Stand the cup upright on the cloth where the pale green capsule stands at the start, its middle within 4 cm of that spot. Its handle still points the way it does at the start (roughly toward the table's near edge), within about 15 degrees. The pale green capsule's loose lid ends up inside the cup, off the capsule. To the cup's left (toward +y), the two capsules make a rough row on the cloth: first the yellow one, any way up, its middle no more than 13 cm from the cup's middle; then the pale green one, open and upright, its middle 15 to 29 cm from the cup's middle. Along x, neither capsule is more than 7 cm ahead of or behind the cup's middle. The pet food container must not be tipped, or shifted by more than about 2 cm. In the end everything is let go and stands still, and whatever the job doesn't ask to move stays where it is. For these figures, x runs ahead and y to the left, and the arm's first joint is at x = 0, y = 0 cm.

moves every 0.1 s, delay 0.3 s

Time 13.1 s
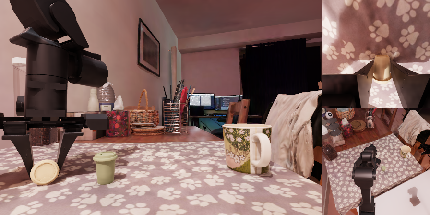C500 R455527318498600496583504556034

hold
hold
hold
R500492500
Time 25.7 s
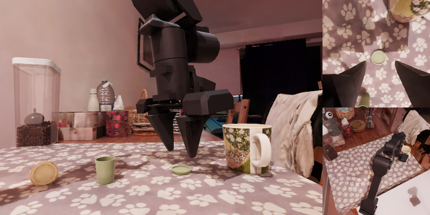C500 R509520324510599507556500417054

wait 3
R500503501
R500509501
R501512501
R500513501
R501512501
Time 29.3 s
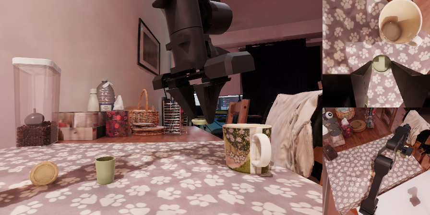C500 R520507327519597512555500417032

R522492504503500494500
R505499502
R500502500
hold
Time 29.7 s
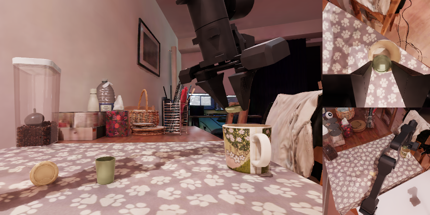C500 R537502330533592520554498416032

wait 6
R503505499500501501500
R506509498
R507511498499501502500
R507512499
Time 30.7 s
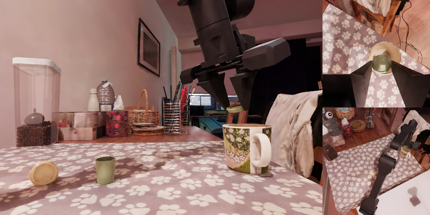C500 R537502330534592520554498416032

R507513499499501502500
R507512500499501502500
R506513501
R505513502499500501500
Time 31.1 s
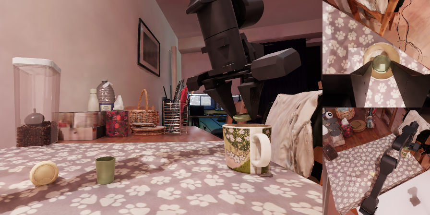C500 R540507329532593518553498415032

R504514503
R505514503
R504512502
R504510502
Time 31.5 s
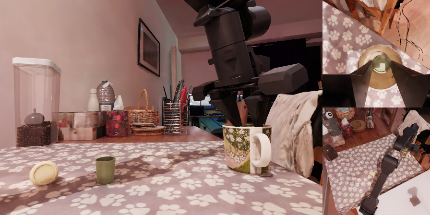C500 R542512330530594517552499415032

R502505501500500500514
R500502501500500500509
hold
hold
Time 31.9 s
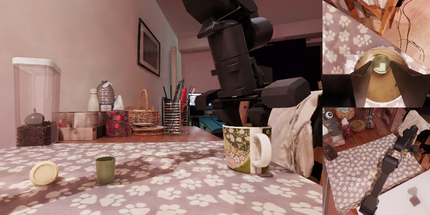C500 R544517331530594517552499415036

hold
hold
R497492498
R493484496
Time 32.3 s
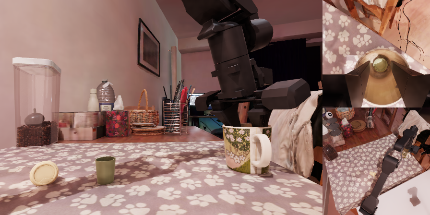C500 R544517331530594517552498415039

R488474494
R485467493500500501500
R482474495499500502509
R482481495499500503509
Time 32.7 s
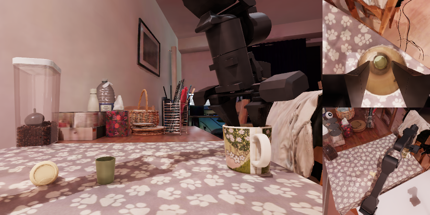C500 R542512330530594517552498415039

R489492497
R496498499
hold
hold
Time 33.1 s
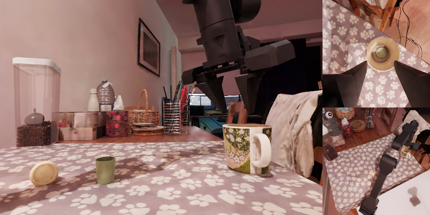C500 R536503328527595516553499415049

hold
R497500501
R487503501499500502500
R474506502498500505500
R462510501496500508500
R451512499496499509500
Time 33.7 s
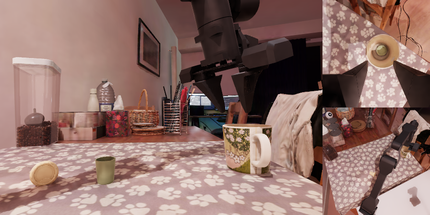C500 R533503328526595515553499415047

R443514495495499509500
R439516490494499510500
R439515486494500510500
R439515483494500509500
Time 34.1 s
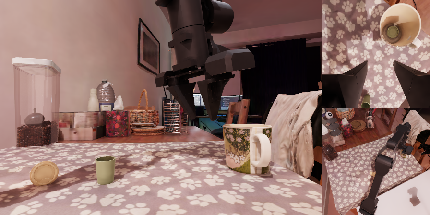C500 R517507327516598511554500416047

R444515481494500508500
R453513481494499507500
R464509484495499505500
R479505490498500502500
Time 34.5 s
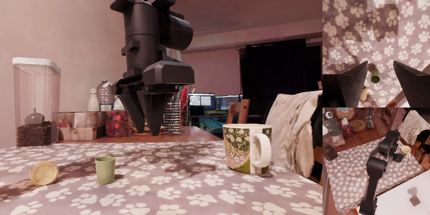C500 R492512322503600502554500416047

R492502495
R499500499
hold
hold
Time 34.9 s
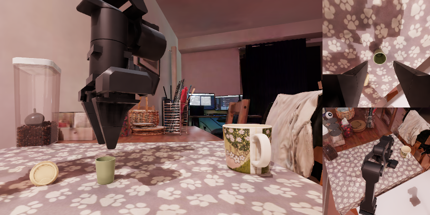C500 R479515316497600497555499416047

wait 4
R501505500
R501509501
R500513501
R500513501
R500513501
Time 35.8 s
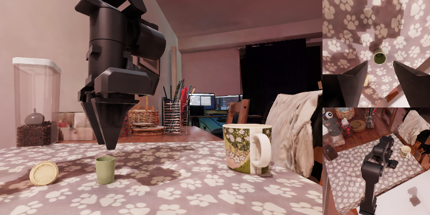C500 R480516316498600497555499416047

R500513500
R500511500
R499509500
R500505500500500500495
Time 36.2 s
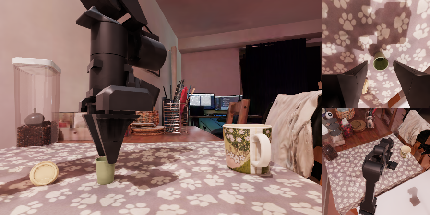C500 R480521317498600497554499416047

R500503499500500500495
R500501500500500500492
R500501500499500501492
R500501500499500501492
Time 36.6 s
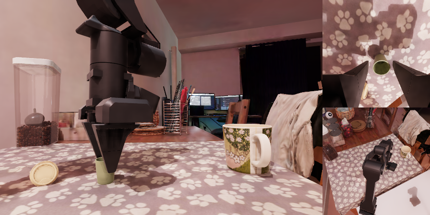C500 R480523316497600497554499416039

R500500500500500500492
R500500500500500500492
R499500500500500500492
R500500500500500500492
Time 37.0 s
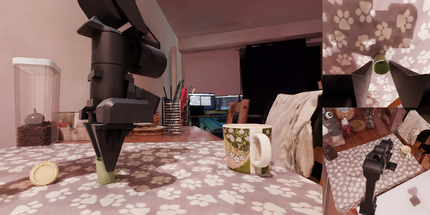C500 R480524317497600497554499416030

R500501500500500500495
R500500500500500500495
R496491499500499500506
R493481500500497500500
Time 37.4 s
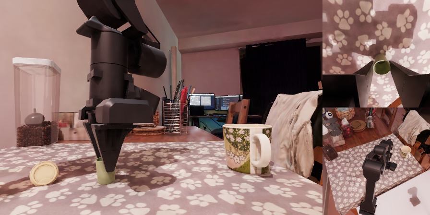C500 R480524316497600497554499416026

R479475500500493500500
R466474500500489500500
R459474499500487500500
R459474499500487500500
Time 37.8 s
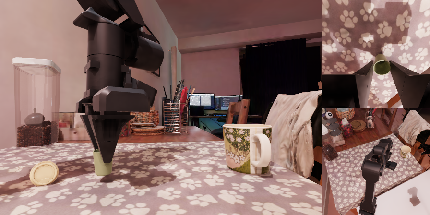C500 R477519317497600497556499417026

R467480499500487500500
R475484500500487500500
R488492499500492500500
R496497499
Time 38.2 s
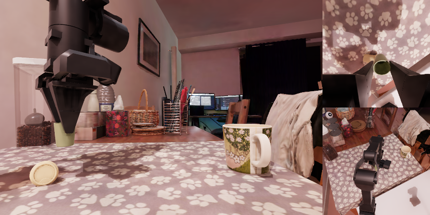C500 R461507317498600496572499430027

hold
hold
R493505502500498500500
R474516505500490500500
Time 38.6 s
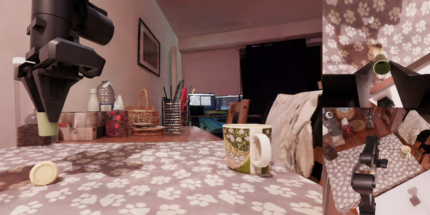C500 R458505317498600496576499435027

R452529505500482500500
R441536500500479500500
R446533495500480500500
R464523492500486500500
R485510496500494500500
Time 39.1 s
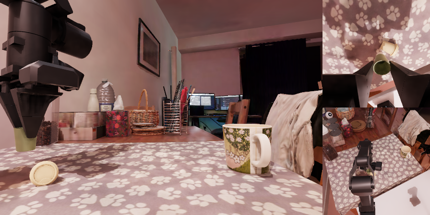C500 R442515318499600496588499453027

R496502499
hold
hold
hold
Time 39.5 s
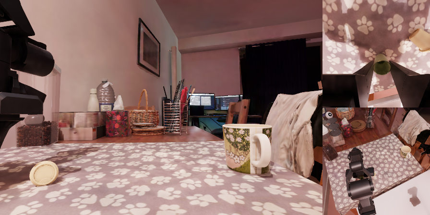C500 R433520316499600496593499464027

R500504499
R500507500
R500508500
R501506500
R501504500500500500518
R500502500500500500518
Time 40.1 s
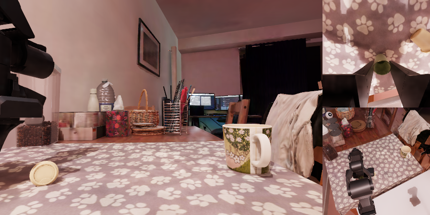C500 R433522316499600496593499464027

R499500500500500500511
hold
hold
hold
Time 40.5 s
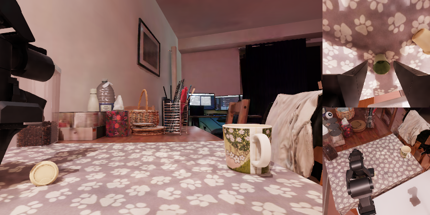C500 R433523316499600496593499463041

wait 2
R502490501
R504479501
R511477503502502499500
R517481503502503499500
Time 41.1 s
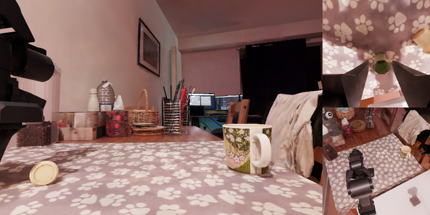C500 R433523316500600496593499463044

R513490503501502499500
R504497500
hold
hold
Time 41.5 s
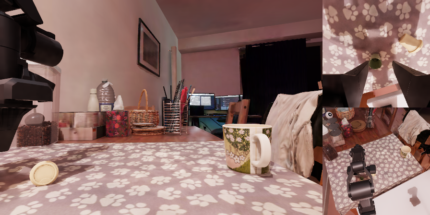C500 R437515317500600498592499461044

R503499502500501500500
R509496509502503499500
R520493519504505499500
R530490527505507498500
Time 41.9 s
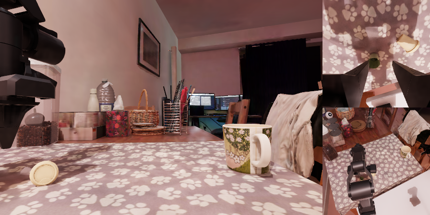C500 R438515317500600497592499461044

R541487533505509497500
R552486536506511496500
R562486534507512496500
R570486531507513495500
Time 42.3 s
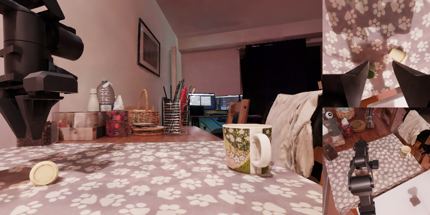C500 R447512325502600502588499453044

R578487526507514494500
R583489519507514494500
R584491510507514494500
R582493503506513494500
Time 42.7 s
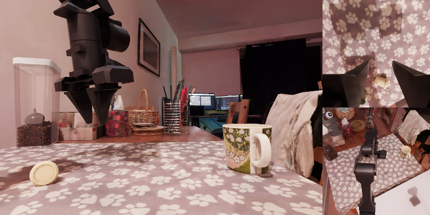C500 R473507339509599511579499438044

R578495495505513494500
R572496490505512494500
R562498486504510494500
R551499485503508495500
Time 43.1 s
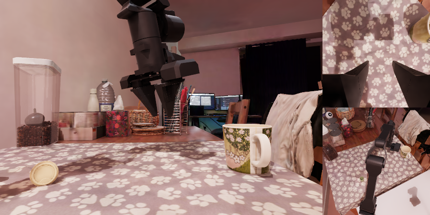C500 R506505342520597516565499424044

R536500488502506496500
R522499493501504498500
R508500497
hold
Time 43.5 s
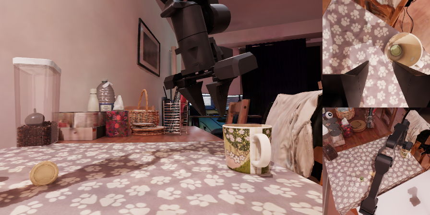C500 R530505336530594518554499416044

hold
hold
hold
R502505501500500500496
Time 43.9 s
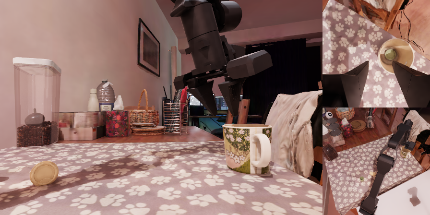C500 R533505335531594517552499415044

R505512502
R505515503500500500494
R505514502
R505514502500500500493
R505515502
R506514503
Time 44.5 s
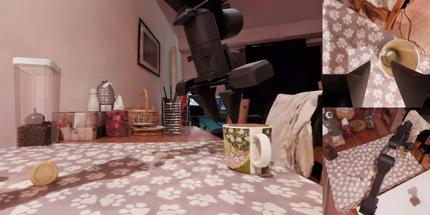C500 R535509336531593518552499415034

R506513503
R504508501
R502507501
R503508501
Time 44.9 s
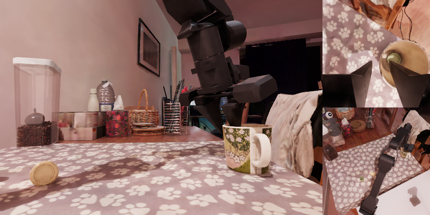C500 R536514337531594517552499415030

R502506501500500500471
R500503501500500500471
R501499500500500500486
R500500500500500500494
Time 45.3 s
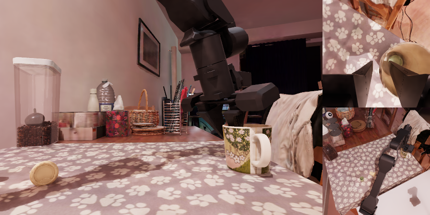C500 R538517337531593517552499415022

R500501500500500500494
R500500499500500500494
R498491499
R496481499
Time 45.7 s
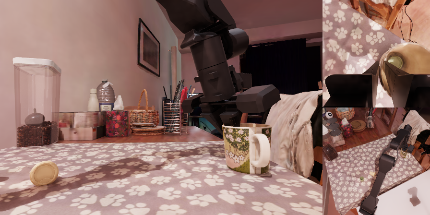C500 R538518337531593518552499415007

R489478499
R483480498
R489489498
R497495500
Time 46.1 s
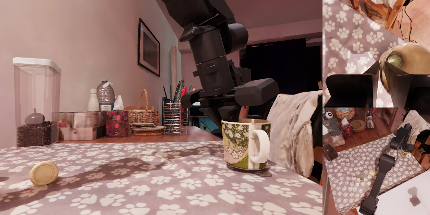C500 R536514337531594517552499415007

R501498500
R500499500
hold
hold
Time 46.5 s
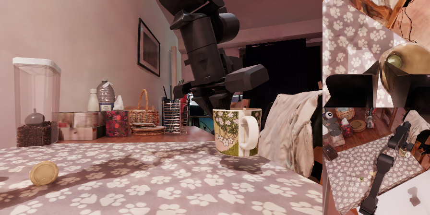C500 R533510337531594518552499415007

hold
R498499501
R492499502
R485499503
R477500504
R471498504
R464498504
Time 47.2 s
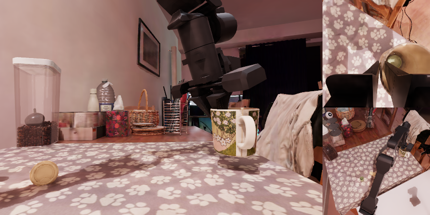C500 R531509337531594517552499415007

R459500502
R456502498
R453504495
R453505491
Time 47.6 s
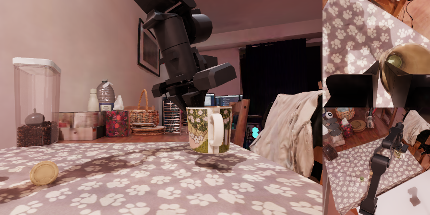C500 R519508339531593517552498415007

R453506489
R455509487
R457509485
R462511483
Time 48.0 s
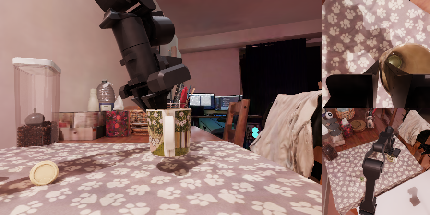C500 R498510336532593517553498415007

R468510484
R474509486
R481507489
R489504493
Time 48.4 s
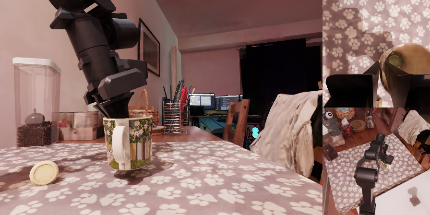C500 R484512330532593517552497415007

R496501497
hold
hold
hold
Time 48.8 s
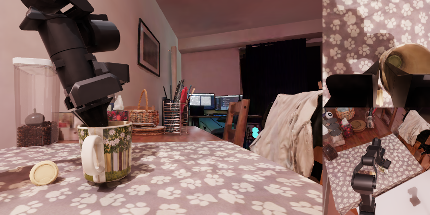C500 R477515327532593517552497415007

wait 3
R500502500
R500503501
R500505500
R500505500
R499505500
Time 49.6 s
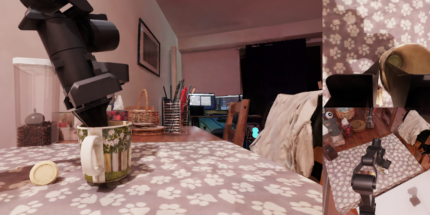C500 R477515327532593517552497415007

R500504500
R500504500
R499505500
R500505500
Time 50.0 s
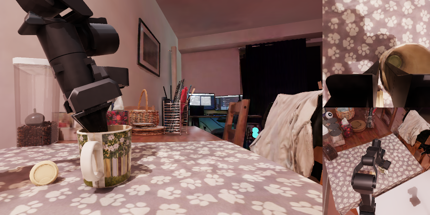C500 R477516327532593517552497415006

R500500500
R500500500
hold
hold
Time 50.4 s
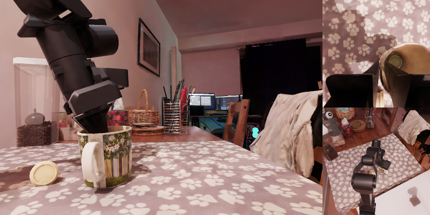C500 R477517327533593518552497415006

R500501500500500500522
R499502499500500500523
R499501500500500500519
hold
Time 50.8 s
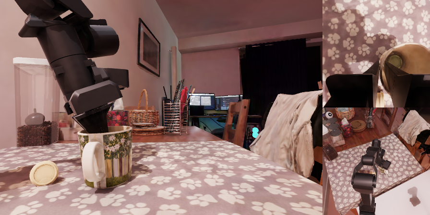C500 R477517327533593517552497415008

hold
hold
hold
hold
